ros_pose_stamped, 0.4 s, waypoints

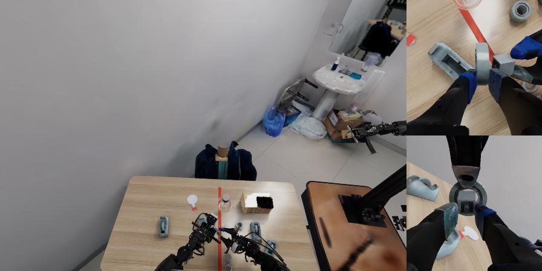R 277 10 169, 35 91 23, 69 -42 60, 17. L 285 50 188, 52 -31 -80, -52 -86 0, 12. Camera -69 66 1278, 68 4 -73, 6 -100 -1
right_pose: {position: {x: 0.2770, y: 0.0100, z: 0.1693}, orientation: {x: -0.372, y: -0.498, z: -0.755, w: 0.209}}
right_gripper: {position: 0.0167}
left_pose: {position: {x: 0.2846, y: 0.0502, z: 0.1879}, orientation: {x: 0.913, y: -0.254, z: 0.307, w: 0.085}}
left_gripper: {position: 0.0117}

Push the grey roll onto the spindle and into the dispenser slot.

right_pose: {position: {x: 0.2837, y: 0.0199, z: 0.1689}, orientation: {x: -0.372, y: -0.498, z: -0.755, w: 0.209}}
right_gripper: {position: 0.0028}
left_pose: {position: {x: 0.2844, y: 0.0495, z: 0.1882}, orientation: {x: 0.912, y: -0.257, z: 0.307, w: 0.086}}
left_gripper: {position: 0.0000}
